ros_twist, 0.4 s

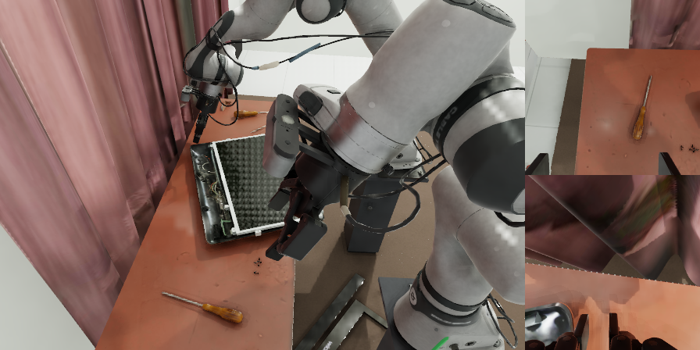R 648 -362 35, 32 33 -89, 12 -94 -31, 21. L 351 368 413, 49 2 -87, 0 -100 -3, 89. Camera 349 691 811, 4 -74 -67, -100 -5 0

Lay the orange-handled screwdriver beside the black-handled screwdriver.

right_twist: {linear: {x: -0.065, y: 0.109, z: 0.136}, angular: {x: -0.03, y: 0.03, z: -0.04}}
right_gripper: {position: 0.054}
left_twist: {linear: {x: 0.000, y: 0.000, z: 0.000}, angular: {x: 0.00, y: 0.00, z: 0.00}}
left_gripper: {position: 0.089}
